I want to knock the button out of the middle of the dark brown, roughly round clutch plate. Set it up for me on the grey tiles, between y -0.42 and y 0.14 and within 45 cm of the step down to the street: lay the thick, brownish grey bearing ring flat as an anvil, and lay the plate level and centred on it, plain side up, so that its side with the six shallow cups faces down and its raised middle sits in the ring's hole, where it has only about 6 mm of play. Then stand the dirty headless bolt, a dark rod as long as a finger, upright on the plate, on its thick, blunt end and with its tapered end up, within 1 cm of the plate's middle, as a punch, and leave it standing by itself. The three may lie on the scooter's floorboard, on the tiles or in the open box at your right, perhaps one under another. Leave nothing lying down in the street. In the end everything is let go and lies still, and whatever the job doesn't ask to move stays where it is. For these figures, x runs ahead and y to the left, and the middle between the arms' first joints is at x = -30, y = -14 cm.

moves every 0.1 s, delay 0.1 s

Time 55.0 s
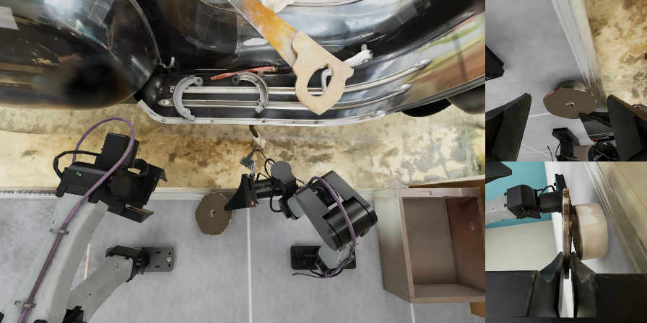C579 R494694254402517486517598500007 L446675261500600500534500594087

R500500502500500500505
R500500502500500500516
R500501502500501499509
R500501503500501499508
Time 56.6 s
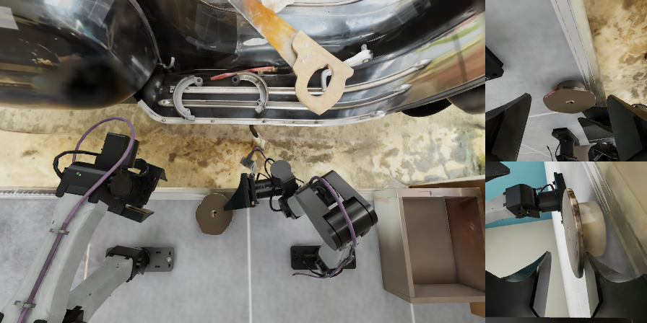C579 R494694254403518485518598500037 L446675261500600500534500594087

R513499504501500500508
R521497503501500500506
R526495499
R525490494499497499500
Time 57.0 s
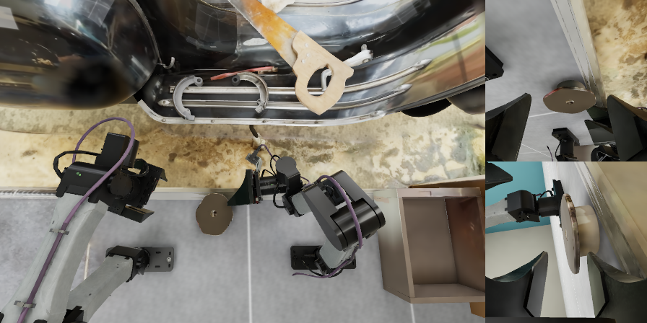C579 R498694259402519490519598501045 L446675261500600500534500594087

R522488488497496497500
R515487484495496494500
R511488483494497491500
R509491485493499488500
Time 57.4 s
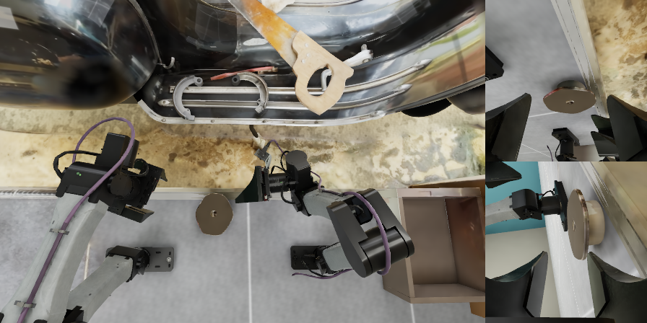C579 R504688259403522491522597504046 L446675261500600500534500594087

R508493489493502485500
R511498492493504481500
R513501492493505478500
R518504492493506475500
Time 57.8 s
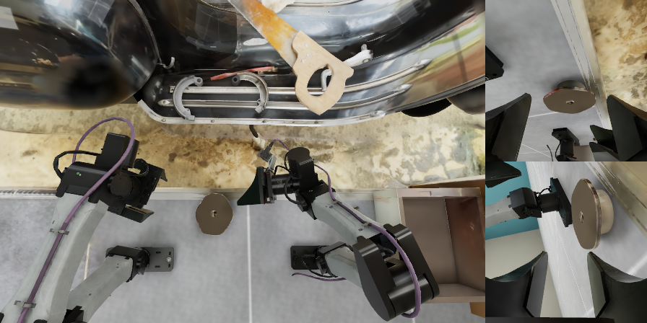C579 R505683258406532493532595503046 L446675261500600500534500594087

R523505491493507473500
R530507490493508471500
R536509490493508470500
R543510490493508469500
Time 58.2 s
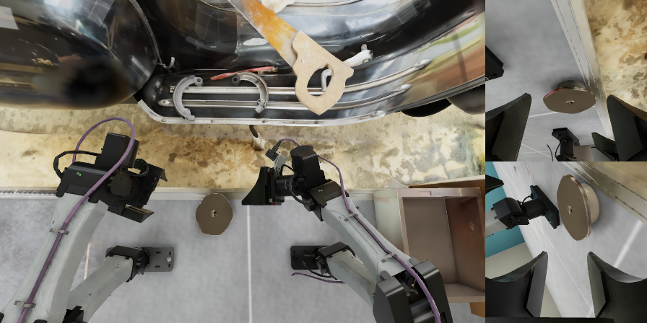C579 R511681258415552499552585498046 L446675261500600500534500594087

R547511489493508469500
R551511488493508469500
R554510487493507470500
R542509487494505477500
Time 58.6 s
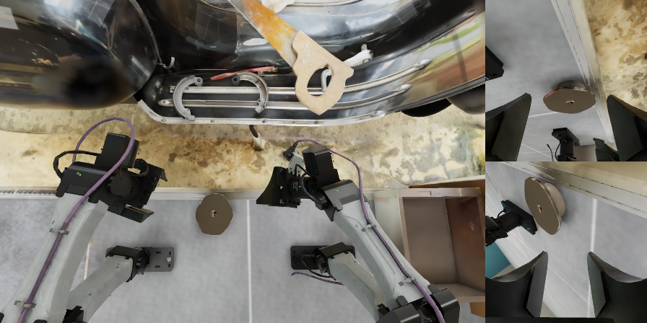C579 R523682258432573506572568490046 L446675261500600500534500594087

R543508487494504478500
R545508487495503479500
R544506490496504480500
R546505490497503480500
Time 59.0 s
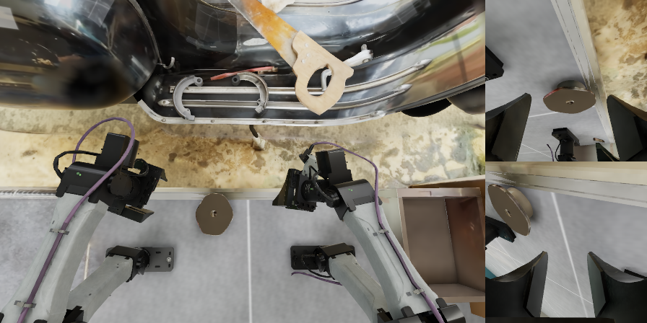C579 R537684257450586508584550482046 L446675261500600500534500594087

R548506489496503480500
R550505490496503480500
R551506489496502480496
R551506489496501481500
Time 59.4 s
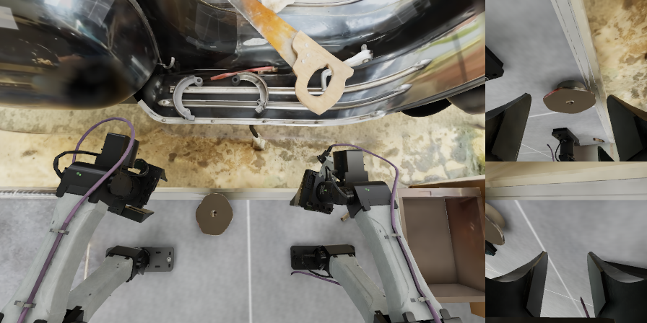C579 R551685257466594509590535476045 L446675261500600500534500594087

R552506488496502481500
R540504489496500485500
R539505489496500486500
R541506490496500486500
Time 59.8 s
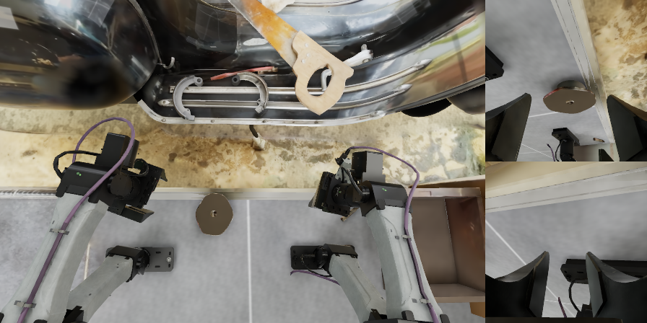C579 R563687255479597509593523472042 L446675261500600500534500594087

R548507490496501484500
R538507490495500487500
R536510491495499488500
R534513492495499489500
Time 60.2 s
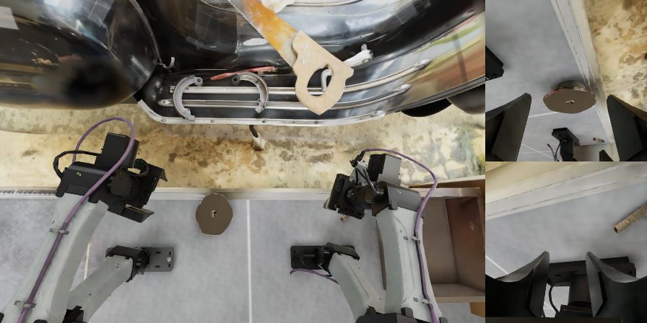C579 R575688254490599510594512468042 L446675261500600500534500594087

R535516493496500489500
R530517493496499490500
R520515493495498493500
R516515493495498495500
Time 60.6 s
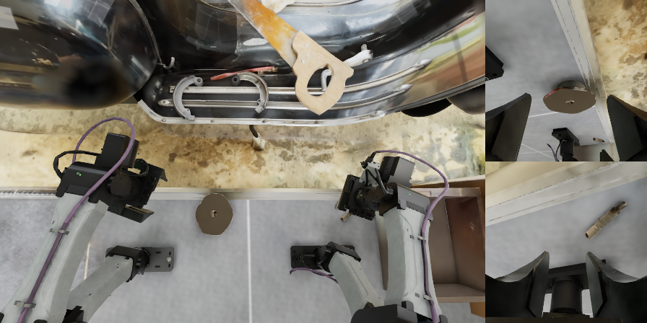C579 R584690254499599510594504467042 L446675261500600500534500594087

R514515493495499496500
R514515492495500497500
R512514492495500497500
R511514492495499497500
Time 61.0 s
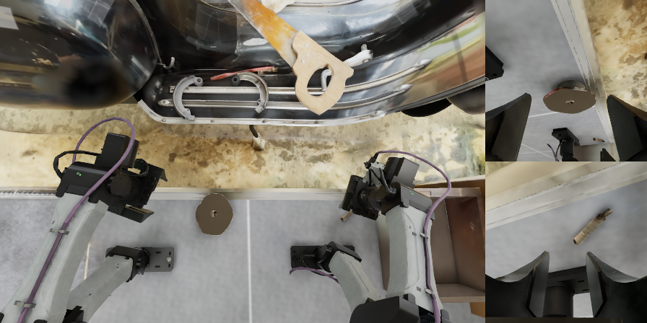C579 R588692254502599510594501467042 L446675261500600500534500594087

R510514491495499498500
R509514491495500498500
R508513491495500499500
R505512491495499499500
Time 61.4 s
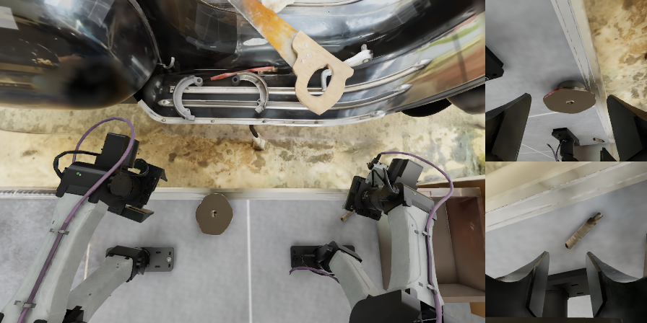C579 R591693254504599510594500466042 L446675261500600500534500594087

R503510491495499499500
R501510491494499500500
R500509491494500500500
R500509491494500500500
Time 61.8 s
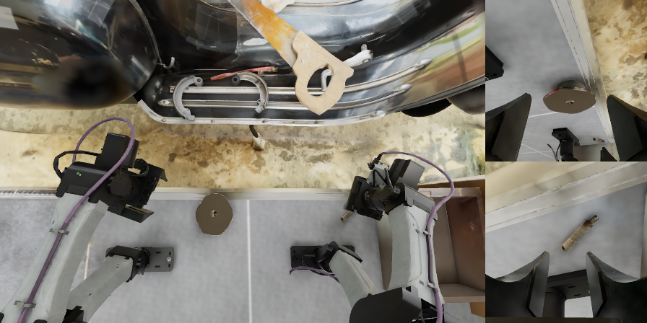C579 R592694254504599510594499467042 L446675261500600500534500594087

R500508491495500499500
R500507492496500499500
R500505494497500500500
R500502498
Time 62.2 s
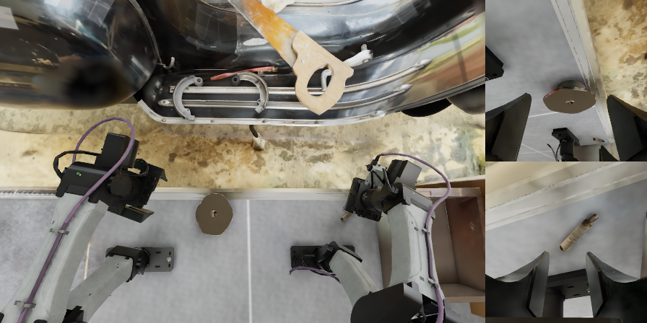C579 R592696252504600506594498467042 L446675261500600500534500594087

hold
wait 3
R500501500498500501500
R501501500496500501500
R502503499491501503500
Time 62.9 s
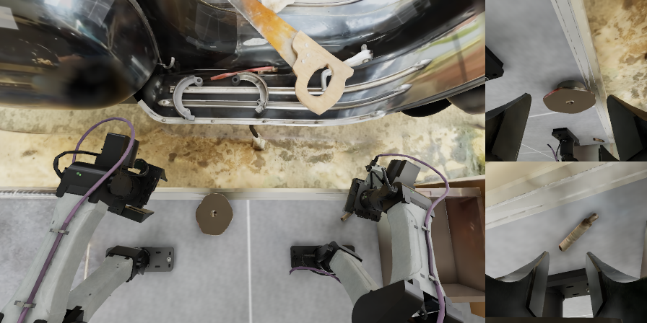C579 R592697251503600503594498467042 L446675261500600500534500594087

R504502500488501503500
R506501501484501505500
R505500498481501506500
R504501495480501506500
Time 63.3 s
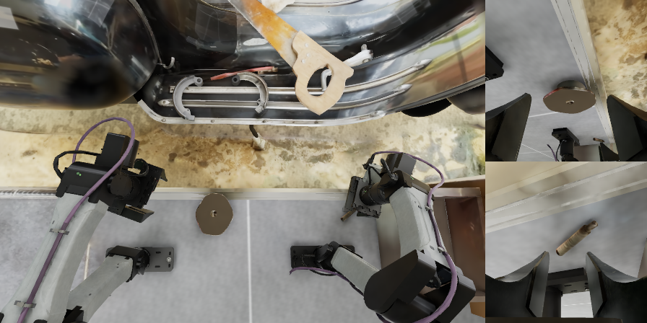C579 R594700252499600492595498468042 L446675261500600500534500594087

R502502492480502506500
R500502491484502504500
R499503491487502503500
R498502492491502502500
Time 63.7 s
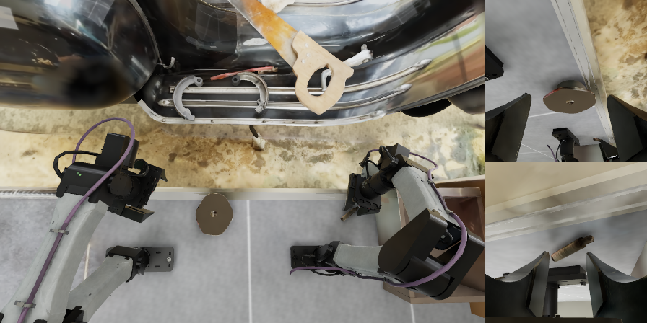C579 R595704252494597476595498468042 L446675261500600500534500594087

R498503494494502501500
R498503496496502501500
R499504498497502500500
R499504498497502500500
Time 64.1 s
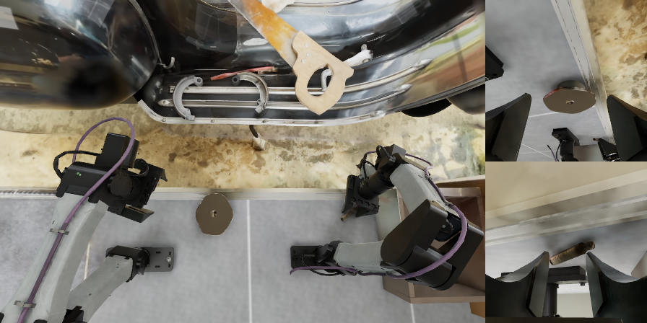C579 R595706251493596472595498469042 L446675261500600500534500594087

R499503497497502500500
R498501497497502500493
R498500496498502500493
R497501497498503501489
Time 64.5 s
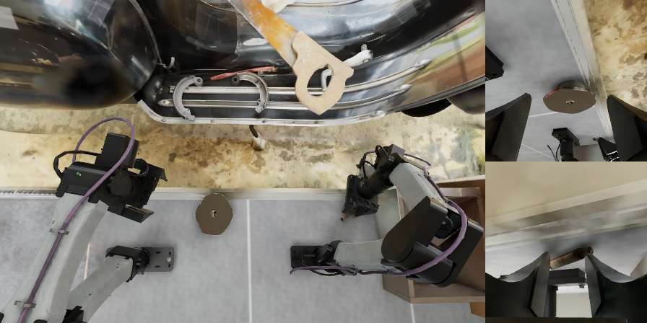C579 R596707251494596471595497469036 L446675261500600500534500594087

R496501497498503501493
R495501497498503502489
R495502497498503502492
R496502497498502502488
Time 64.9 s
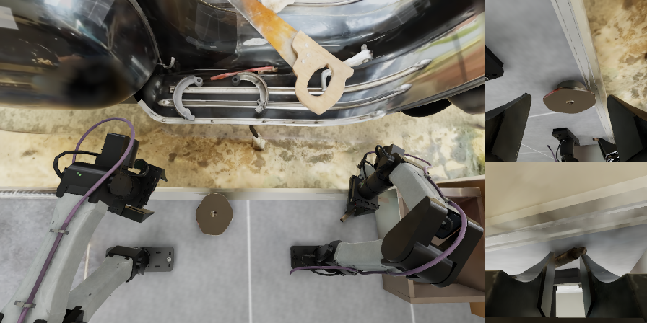C579 R596707251494595471595496468023 L446675261500600500534500594087

R497502498499501502493
R497502498499500502489
R498502498499500501492
R499502498499500501484
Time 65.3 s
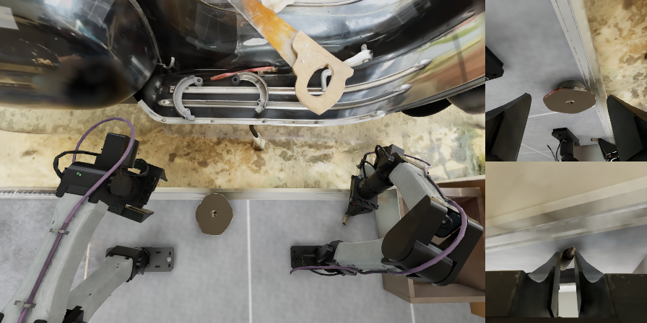C579 R595707251493595471594497467014 L446675261500600500534500594087

R500502498499500500488
R500502498499500500488
R500502498499500500488
R500502498
R500502498
R500502498
R500500498
R500498498
R500491498
R500484498
R500473498
R500463498
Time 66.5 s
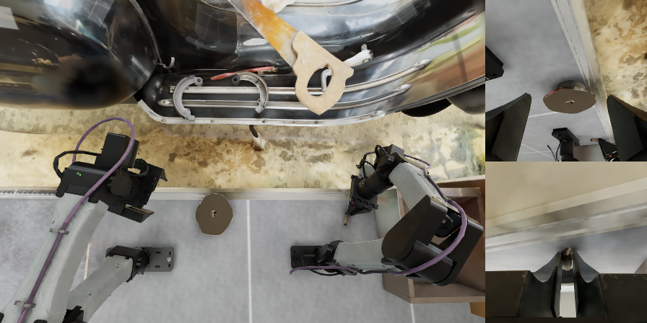C579 R595707251492595470594497466012 L446675261500600500534500594087

R500460499
R500461498
R499470495
R498477494
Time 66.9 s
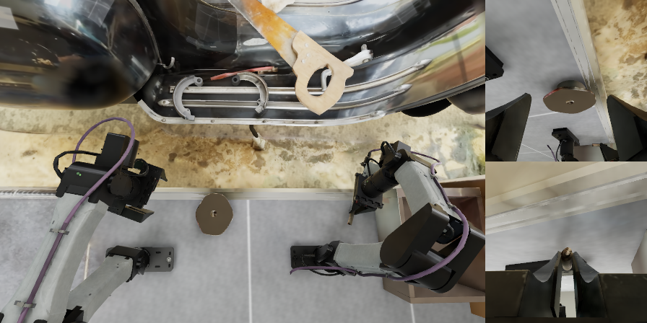C579 R595700252492595471594497466012 L446675261500600500534500594087

R498481495
R499482497
R500483498
R500483499
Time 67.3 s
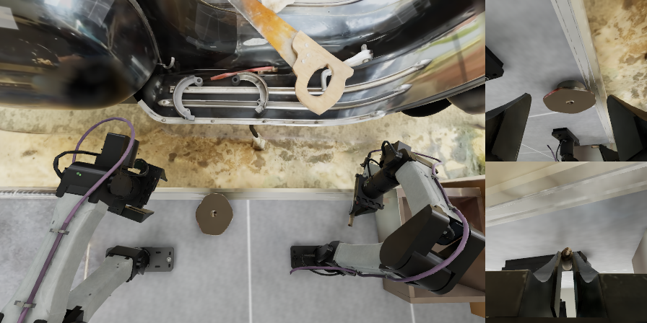C579 R595699250491595469594498466012 L446675261500600500534500594087

R500485499
R500490498
R499496497
R500499497
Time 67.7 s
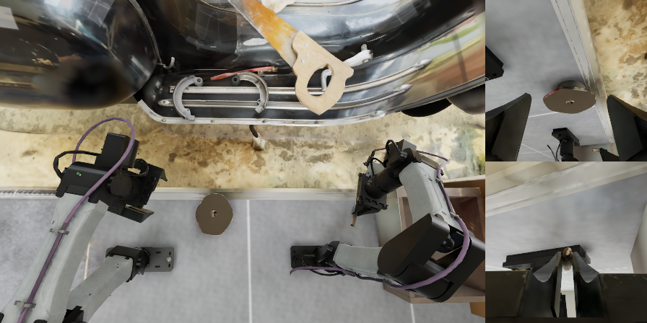C579 R595695250492595470594497466012 L446675261500600500534500594087

hold
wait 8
R495500503502499500490
R489499505505498500490
R475497510511496500490
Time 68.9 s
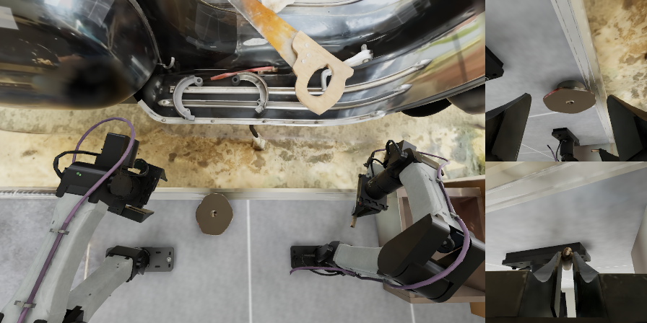C579 R595695250492595470594497466012 L446675261500600500534500594087

R462495514516495500490
R464498512514497501490
R460499514515498503490
R457501515516499504490
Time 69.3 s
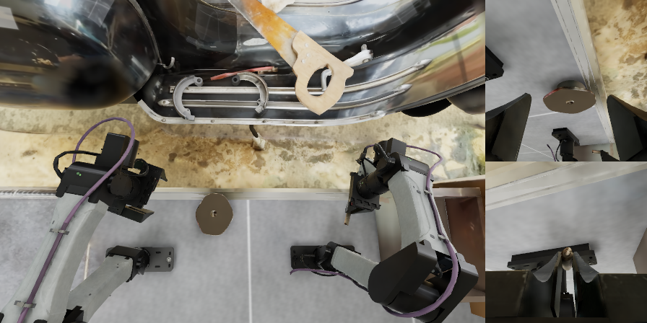C579 R588691253498598481596496472012 L446675261500600500534500594087

R454501515517497504490
R451498516520498505490
R451498517521499505490
R452499516519499505490
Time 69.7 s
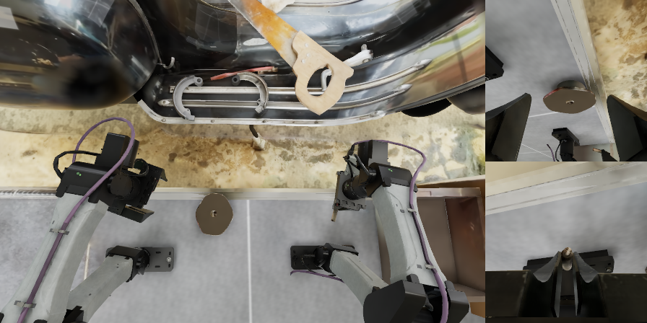C579 R576689255500600496598499478012 L446675261500600500534500594087

R451498516519499505490
R450497517520499506490
R454497516519499505490
R454496516521499505490
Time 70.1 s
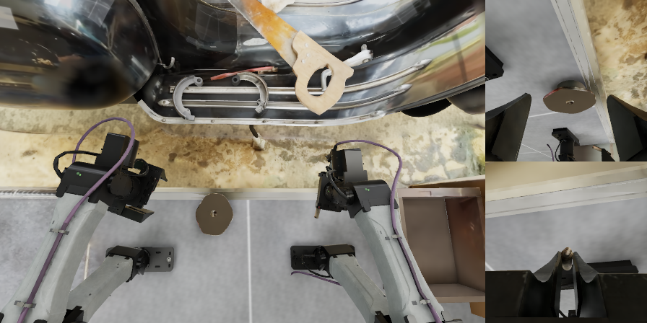C579 R562687257498599513599503485012 L446675261500600500534500594087

R453495516522500504490
R457495516521500504490
R456493517522501504490
R455493517523501504490
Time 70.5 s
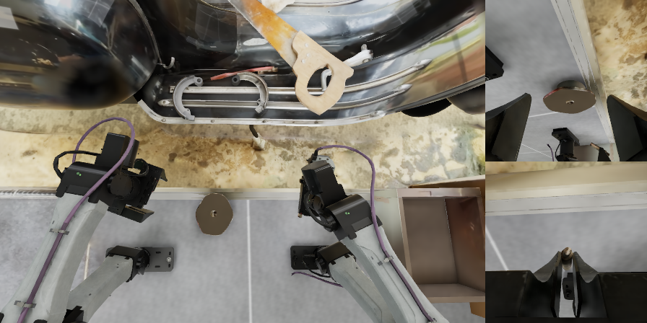C579 R550684258496596528600506493012 L446675261500600500534500594087

R456493516523501504490
R454491516524501505490
R452489516525502506490
R453489515524502506490
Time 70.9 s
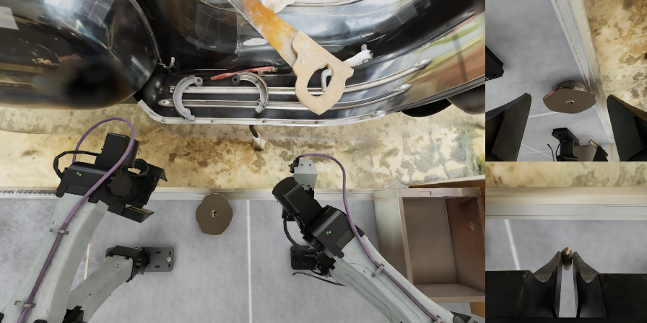C579 R538682258496590544600505500012 L446675261500600500534500594087

R451488514524502507490
R448487514525501507490
R448484514524501508490
R444481512525500510490
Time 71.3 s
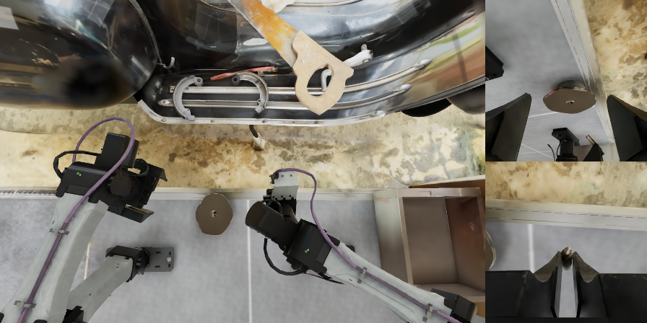C579 R526682257495580560600500508012 L446675261500600500534500594087

R441478511526500511490
R443478508525499511490
R442479505524499511490
R442479503525499512490
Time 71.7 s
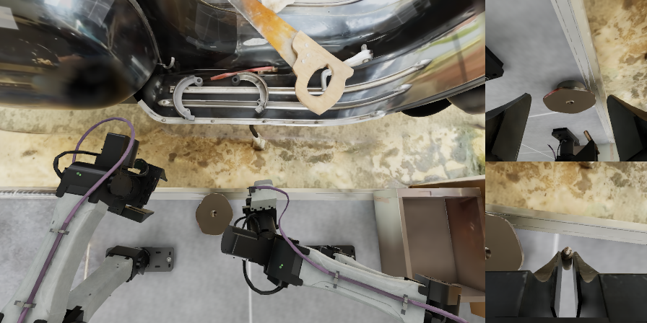C579 R515680256492569572599498513012 L446675261500600500534500594087

R443480501523499512490
R444483498523499512490
R447486498522499512490
R450488496521499511490
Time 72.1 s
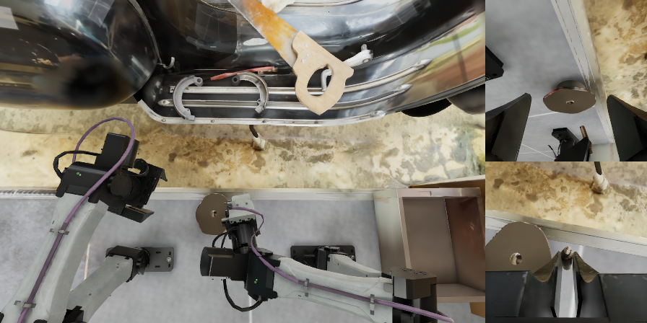C579 R502678255487555583598495518012 L446675261500600500534500594087

R459489497517499511490
R464490498514500511490
R469493498512500511490
R471496497511500510490
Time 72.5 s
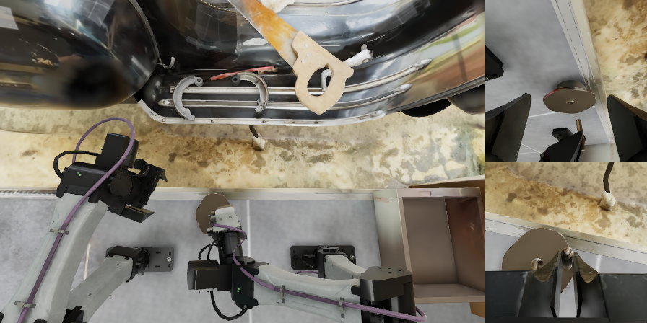C579 R494678253484544588598494520012 L446675261500600500534500594087

R473497496510499510490
R475497497509499509490
R477496497508499509490
R480499497507499507490
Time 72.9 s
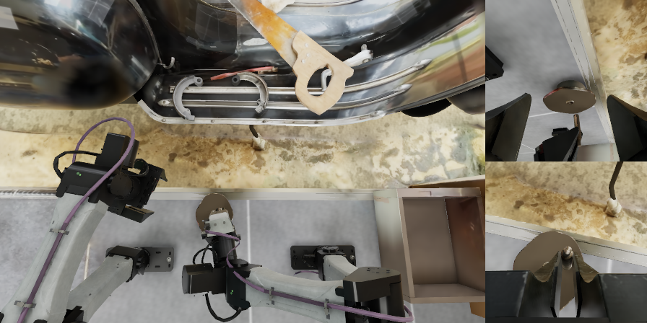C579 R490679253482539591598496521012 L446675261500600500534500594087

R483501497507499506490
R485502497506499506490
R487501497505500505490
R489501498505500505490
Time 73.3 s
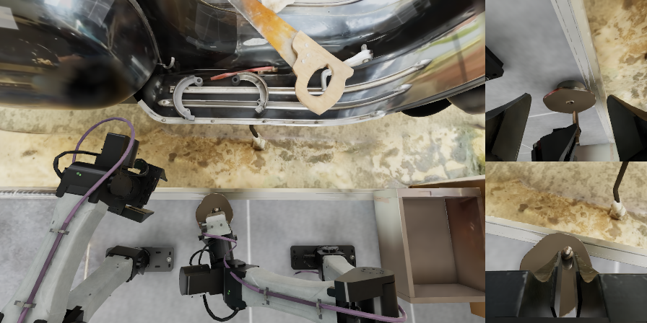C579 R488680253481536591598497521012 L446675261500600500534500594087

R490501498505500504490
R490499498505500505490
R491499497504500505490
R491499497504499505490
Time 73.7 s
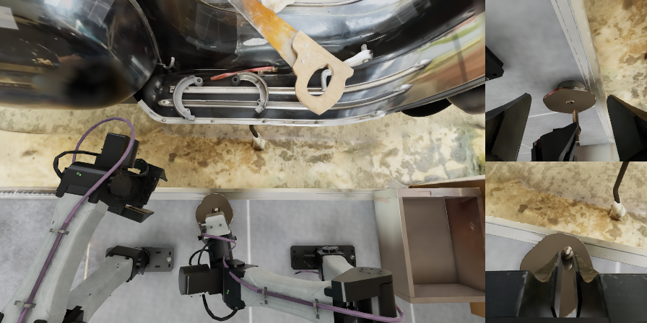C579 R487681253482535592598497521012 L446675261500600500534500594087

R492499498503499504490
R494499499502500504490
R497500500
hold
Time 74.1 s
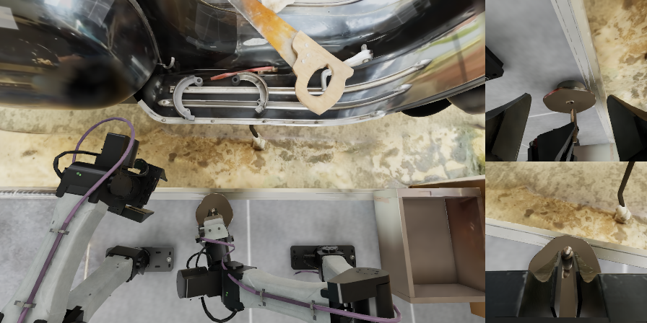C579 R485680252480532593598500521012 L446675261500600500534500594087

hold
hold
hold
hold
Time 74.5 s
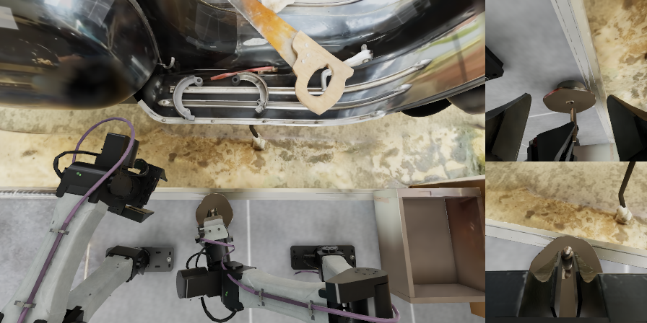C579 R485680252480531593598500521012 L446675261500600500534500594087

hold
R501501499
R501502499
R500504497501500500490
R499506496502500500490
R498507495
R498507496503501501490
R498504498502501502490
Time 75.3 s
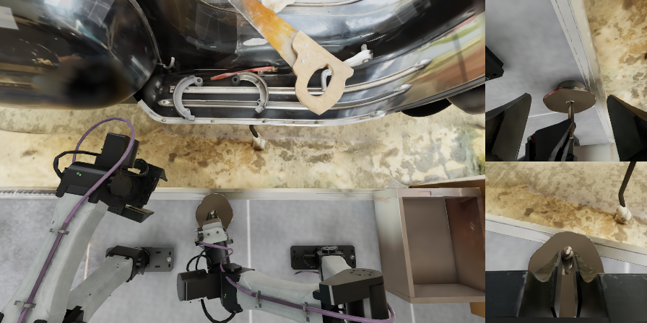C579 R485682251479531593597498523012 L446675261500600500534500594087

R499503499502501503490
R499503500502502503490
R499503500501502503490
R498503500501501503490
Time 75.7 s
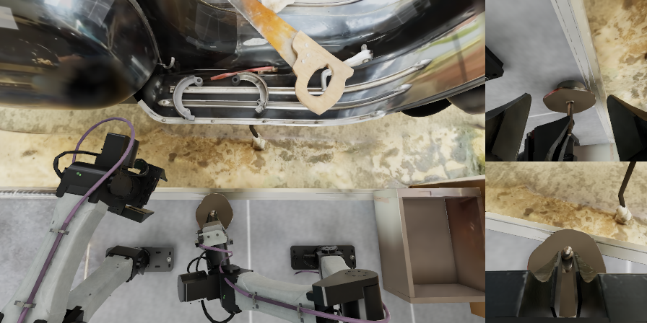C579 R485684250479529593597497522012 L446675261500600500534500594087

R498501500501501503490
hold
hold
hold
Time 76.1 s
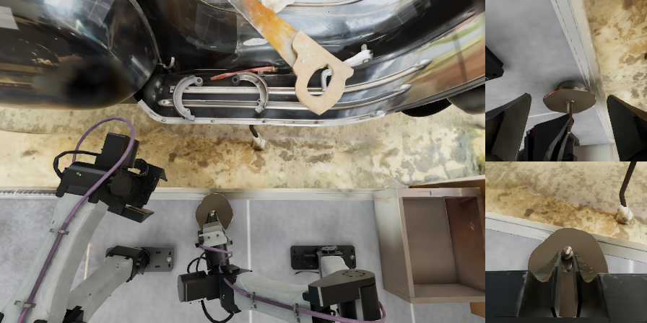C579 R484685250479528594598498522012 L446675261500600500534500594087

hold
hold
hold
hold
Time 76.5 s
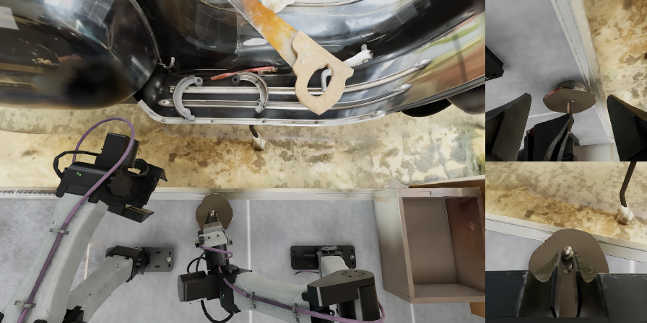C579 R484685250480527594598499521012 L446675261500600500534500594087

hold
R500500500500500500531
R500500500500500500531
R500501500499500500525
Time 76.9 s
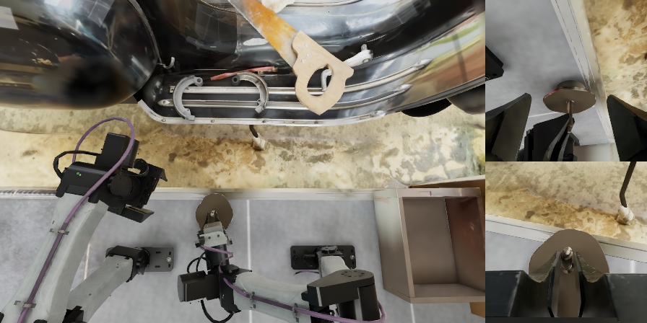C579 R484684250480527594598500521028 L446675261500600500534500594087

R500502499
R500502499
R500502499
R500502499
